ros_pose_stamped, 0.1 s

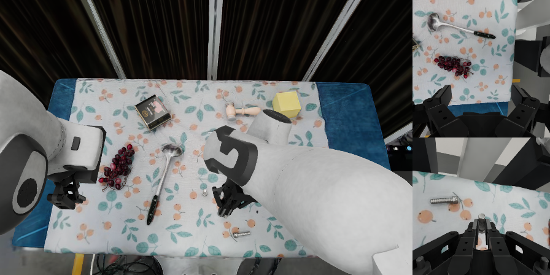R 302 -60 67, -52 28 -81, 1 95 33, 10. L 325 251 308, -3 1 -100, -100 0 3, 85. Camera 192 -3 869, 38 1 -92, 4 -100 1
right_pose: {position: {x: 0.3023, y: -0.0595, z: 0.0674}, orientation: {x: 0.042, y: -0.949, z: -0.160, w: 0.267}}
right_gripper: {position: 0.0097}
left_pose: {position: {x: 0.3255, y: 0.2515, z: 0.3075}, orientation: {x: 0.707, y: -0.707, z: -0.013, w: 0.005}}
left_gripper: {position: 0.0849}

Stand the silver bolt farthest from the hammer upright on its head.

right_pose: {position: {x: 0.3037, y: -0.0608, z: 0.0640}, orientation: {x: -0.026, y: -0.941, z: -0.141, w: 0.307}}
right_gripper: {position: 0.0000}
